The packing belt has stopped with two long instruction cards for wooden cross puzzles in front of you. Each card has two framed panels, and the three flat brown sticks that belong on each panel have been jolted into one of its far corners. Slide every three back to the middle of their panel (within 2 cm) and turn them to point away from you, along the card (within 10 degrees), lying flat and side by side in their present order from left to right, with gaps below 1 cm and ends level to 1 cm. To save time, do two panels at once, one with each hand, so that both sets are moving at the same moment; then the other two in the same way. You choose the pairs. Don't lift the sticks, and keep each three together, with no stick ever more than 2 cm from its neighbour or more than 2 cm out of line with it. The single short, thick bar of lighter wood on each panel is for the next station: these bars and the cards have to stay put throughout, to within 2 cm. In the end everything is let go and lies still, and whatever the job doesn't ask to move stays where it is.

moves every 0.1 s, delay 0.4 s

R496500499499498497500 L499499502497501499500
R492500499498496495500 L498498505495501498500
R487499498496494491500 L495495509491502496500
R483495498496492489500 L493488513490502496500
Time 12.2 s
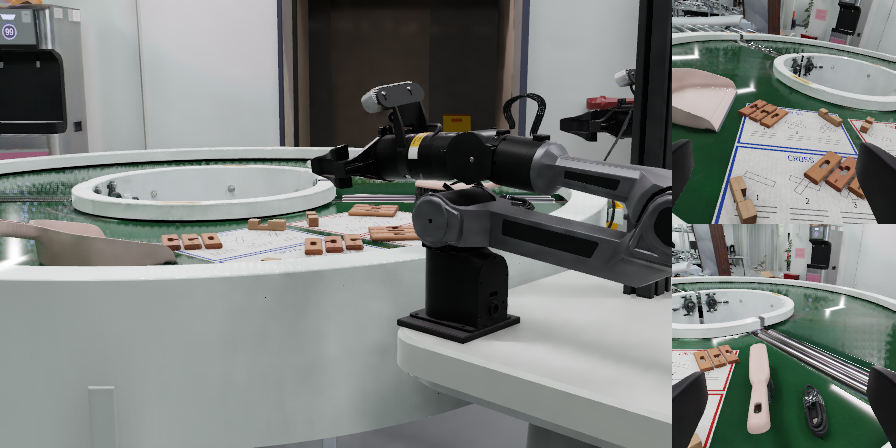C511 R609521628430503572572495570100 L502526528433509574573489568100

R479488497497491488500 L490479517489503497500
R477481497498490488500 L487474520489504498500
R474480498499490488500 L484475523489504498500
R473482498499490488500 L482477526489504498500
R470483498499490488500 L479480528488505498500
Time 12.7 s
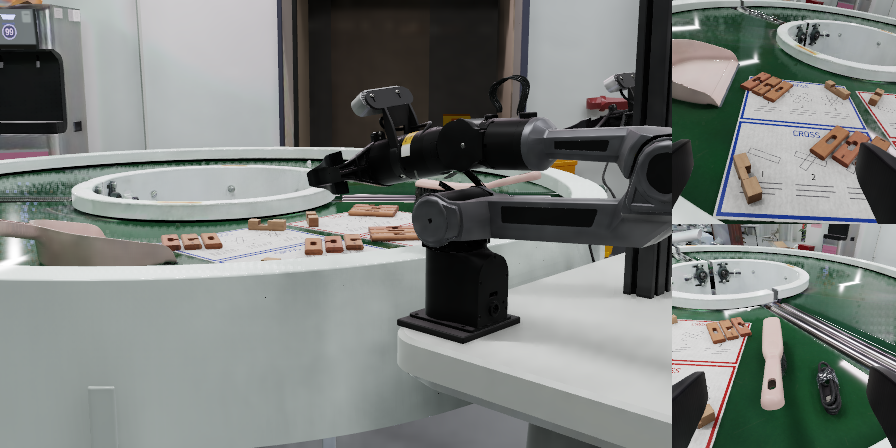C511 R604527627426520564564493576100 L500531531436527572573493568100

R469484498499490487500 L477482530488505498500
R467486498499490487500 L474484532488505498500
R465487497498490487500 L472486533489505498500
R463489497498491488500 L470488534489505498500
R463489496498491489500 L469490535490505498500
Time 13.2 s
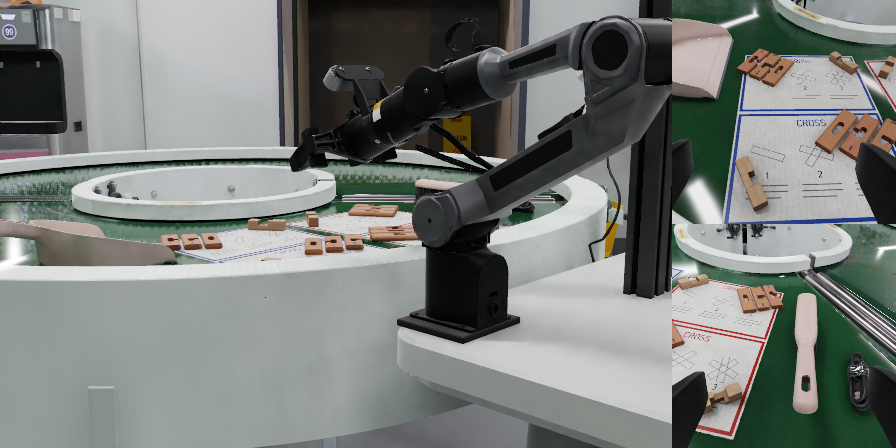C511 R594526625424541550550488586100 L494529540442546567576503564100

R473488498500494493500 L478488526495503499500
R472489497500494493500 L477488525496503499500
R468491496499494491500 L474490528495504499500
R473489498500495494500 L478487524496504500500
R470490496500495493500 L477488525496504500500
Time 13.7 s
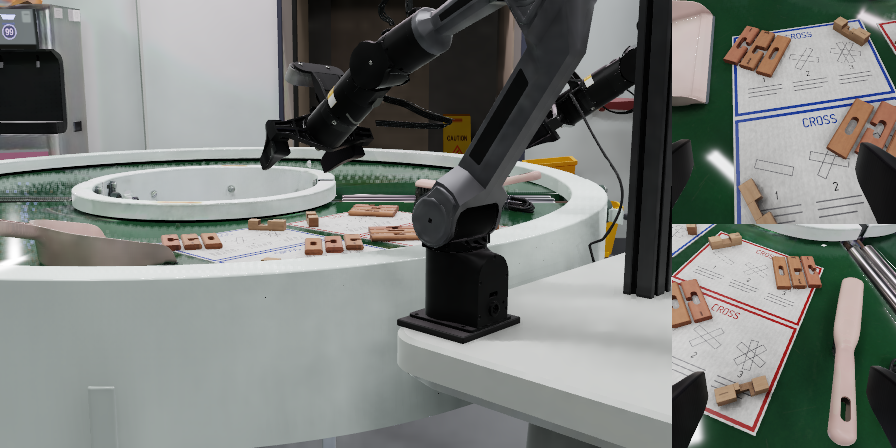C511 R582528622429559537535485592100 L483532551450564559582511557100

R466493494500494491500 L474490527496504499500
R471491495500495494500 L479488523498503499500
R470493494500495493500 L478488523497504500500
R467495493500495491500 L476489526497504499500
R471493493500496493500 L479486522498503500500
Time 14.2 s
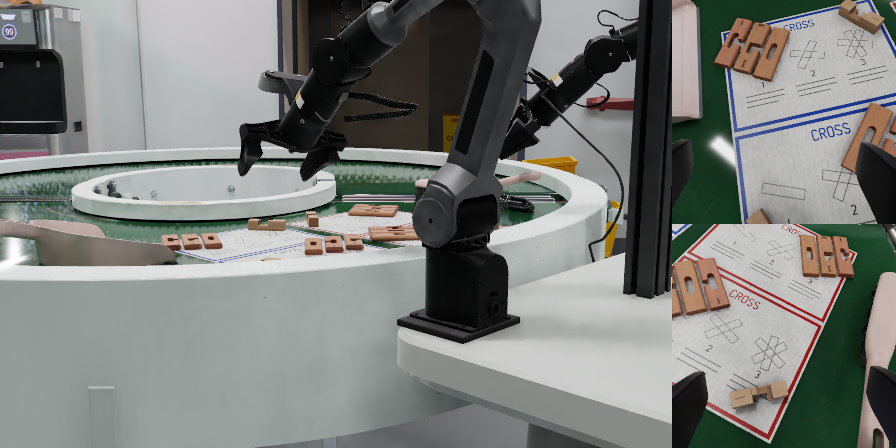C511 R570533620437572528524484596100 L474536560456573553585514550100

R471494492500496493500 L479487522498504500500
R468496490500495492500 L477488523498505500500
R471494492500496493500 L479485521499505501500
R471496490500496492500 L479485521499505500500
R469497488500495491500 L477486523499505500500
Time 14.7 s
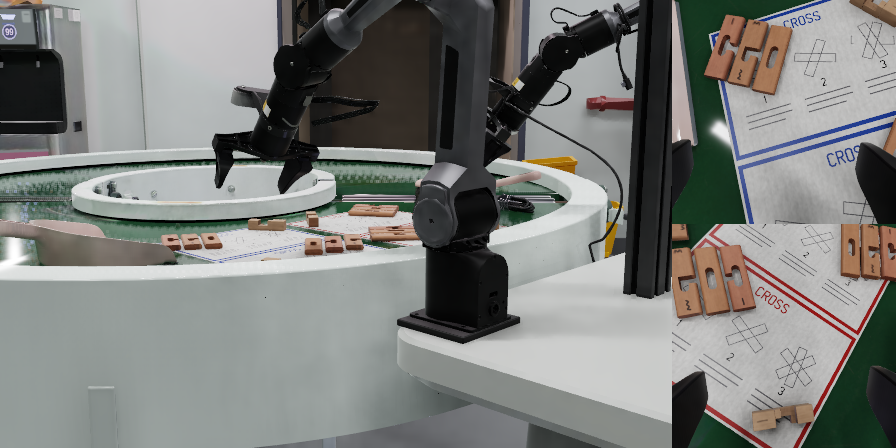C511 R559538616447582522515484598100 L466542568463580547588515545100

R473494489501495493500 L480483521499504500500
R473495488501495493500 L480484521499505500500
R472496486500495492500 L479484521499505500500
R475494488500496493500 L480480519499505501500
R479492489500496494500 L482479516500505501500
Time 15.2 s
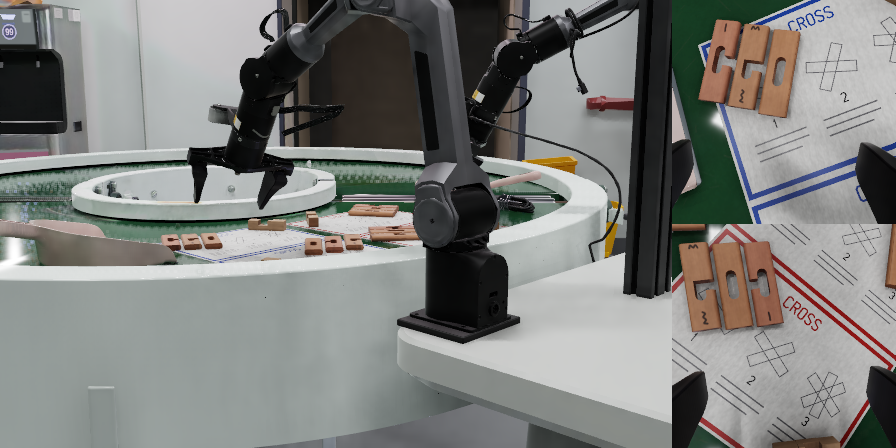C511 R546546612460590517506485599100 L456550576469585542592516536100

R483489490501496495500 L485476515501505501500
R485486491501496496500 L487473513501504501500
R489482493501497498500 L490470512502503502500
R491479495501498499500 L492467511503502502500
R493477496501498499500 L493465509503502502500
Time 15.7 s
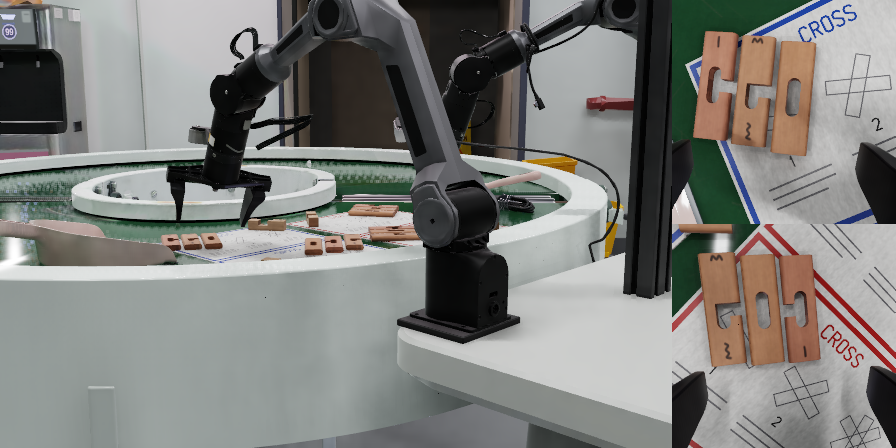C511 R536555607472595513499486599100 L448558582475590537595515529100

R494475497 L494463508503502503500
R495474497501498500500 L495462507503502503500
R495473497 L496462507504502503500
R496473497500498500500 L496461508504502503500
R496472497 L496460507504502503500
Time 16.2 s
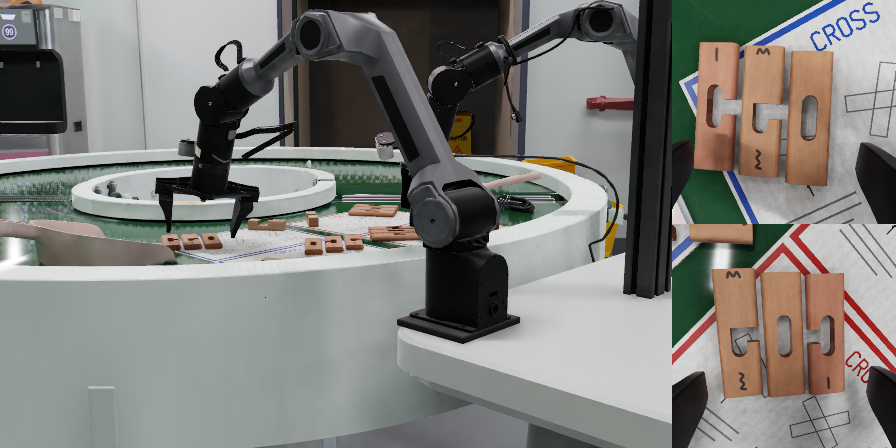C511 R531560604477597512495486599100 L444562585478591534596513525100

R498470499 L497458506504501503500
R500468500 L499457505505501503500
R501467500 L500456505505501503500
R501466500 L500456505505501503500
R501466500 L500456505505500503500
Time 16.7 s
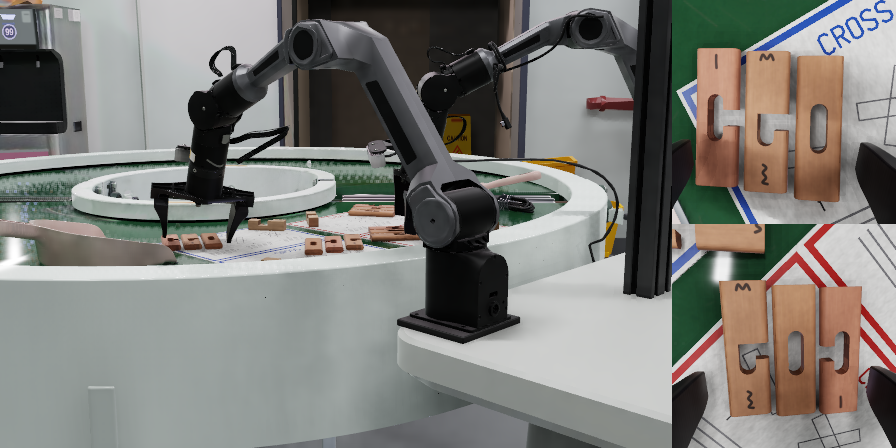C511 R529562603480597511494488599100 L443565586479592533596514523100

R501466501 L500455505506500503500
R501470501 L500459504505500503500
R501477500 L500467503505500503500
R501487500 L500480502503500502500
R501495500 L501492501
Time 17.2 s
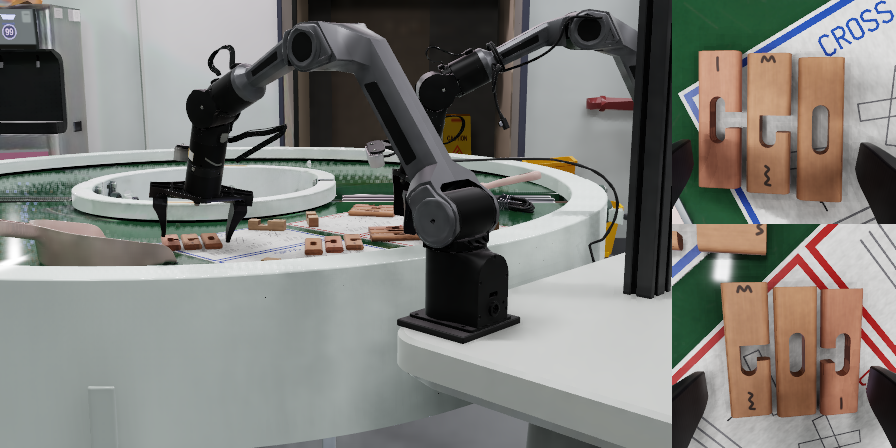C511 R529560603480597511493487599100 L442562586479592533597514522100

hold
hold
hold
R500504500501501500500 L500505501
R500508500500502500500 L501510502500502500500
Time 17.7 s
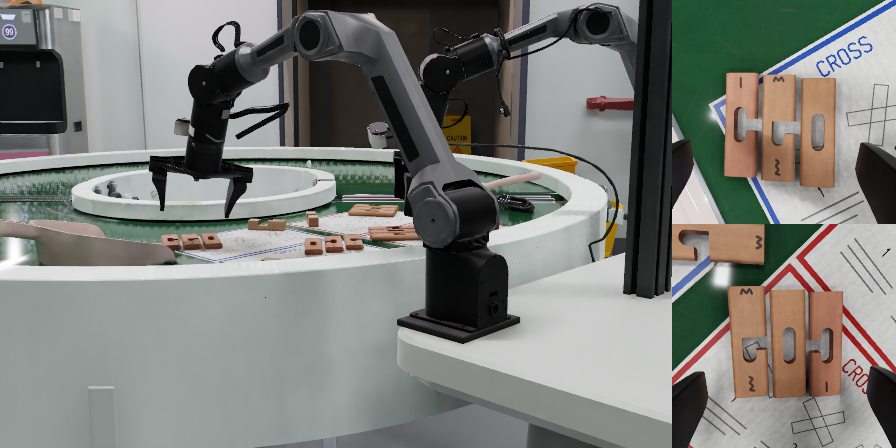C511 R529554603478597511493487599100 L442554587477590536596515523100

R500514501500503500500 L501517502
R500520502500504500500 L501523502500503500500
R499525502501504500500 L500529501
R499529502 L500532501
R499524501 L500524501
R500520502 L499519500
R500518502 L499517500
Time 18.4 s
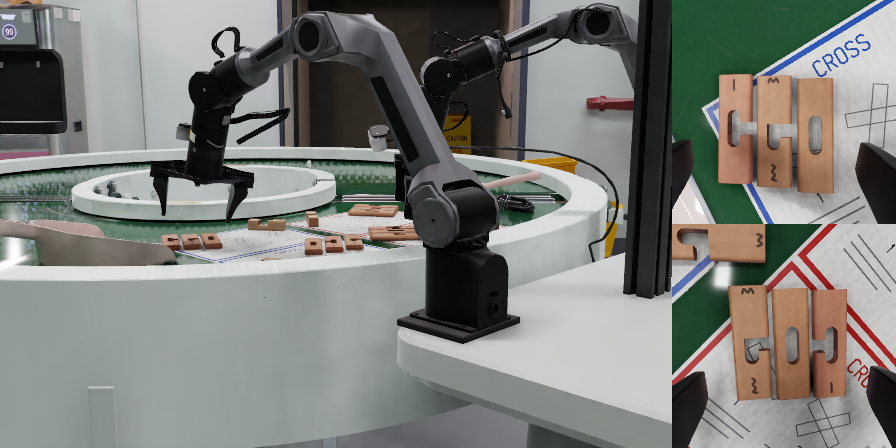C511 R529557602478597512496487599100 L443558587478590538597515520100

R500517502 L499515500
R500515502 L500515499
R500513504 L498512498
R500511506 L496510498
R500509508 L494508498
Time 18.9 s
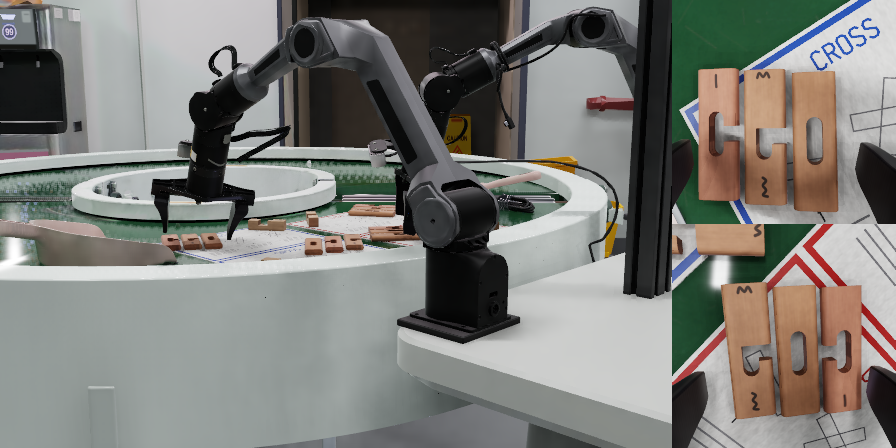C511 R529563602478597512497487599100 L443564588478590538597515519100

R500509510 L493506498
R500509511 L492504499
R500508511 L492504498
R499509509498500499500 L494505498500500497500
R499510507495500499500 L497507499500501495500
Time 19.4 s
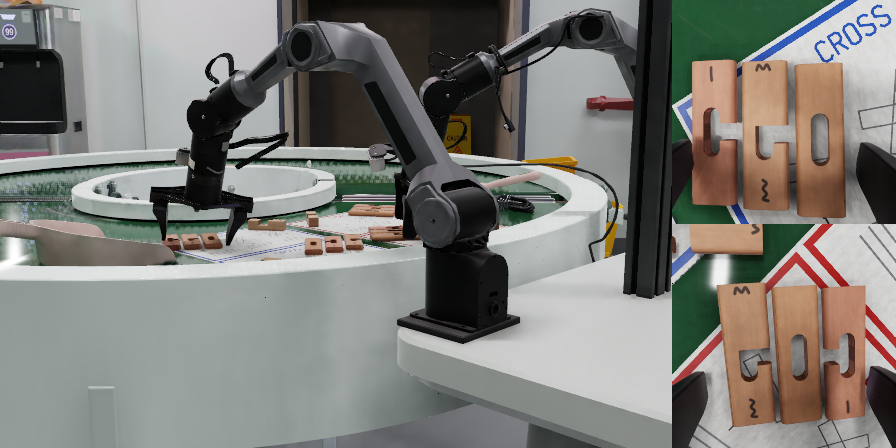C511 R529564603478597513498487599100 L442566587479590538597515519100

R499510504493500499500 L499507499501501492500
R498509503491500500500 L500507499501501491500
R498507501491501500500 L502506499501500491500
R499506501491501500500 L503504500501500491500
R499506500494501500500 L503503500501501493500
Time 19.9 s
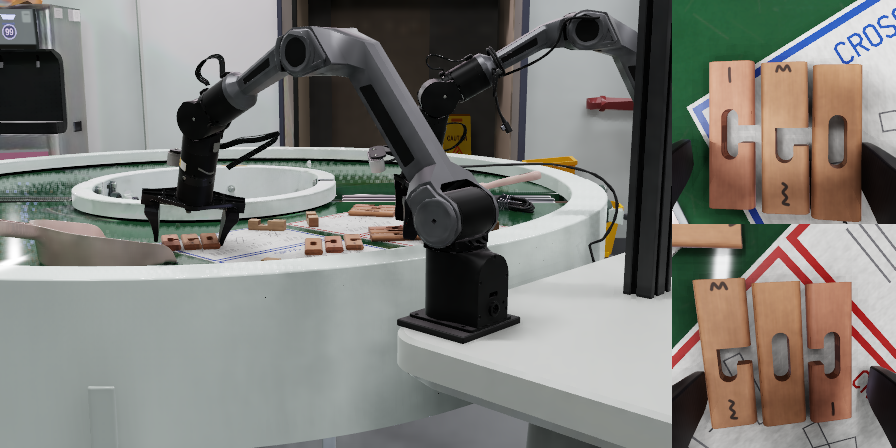C511 R529565606479597509497490599100 L439567587482590539597512520100

R500506501496501499500 L503503500500501496500
R500506501 L503503500
R500506501 L503503501
R501506501 L503504500
R502507501 L503503500
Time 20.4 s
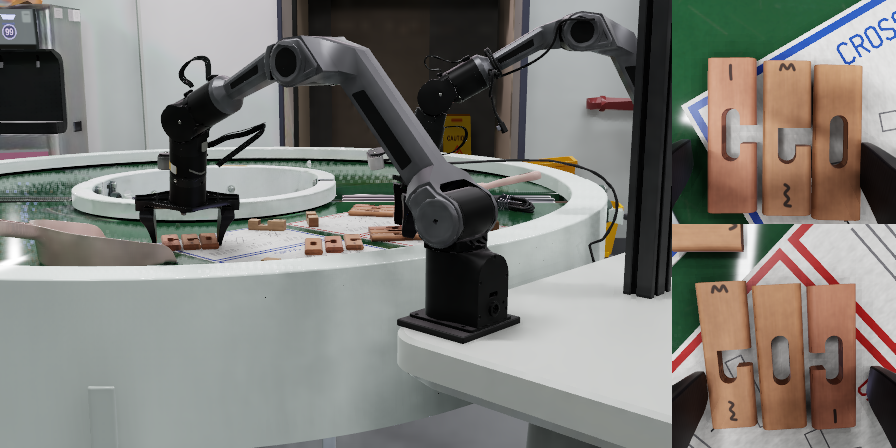C511 R529565606478598500496499600100 L439567586489591540598503520100

R501505501 L502502500
R501503501 L502501500
hold
hold
hold
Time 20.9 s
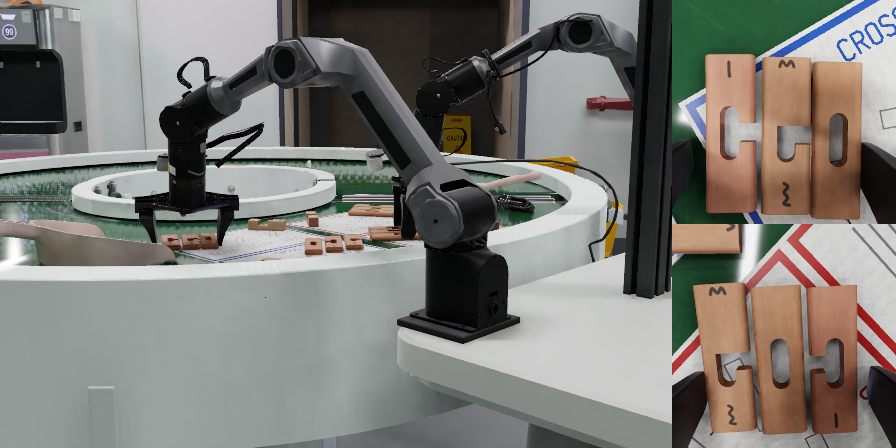C511 R529567606479598499497500600100 L439567586490591540598502520100

R500500500500500500483 L501501500500500499483
R500500500500500500483 L501501500500500499483
R500500500500500500492 L500500500500500500491
hold
hold
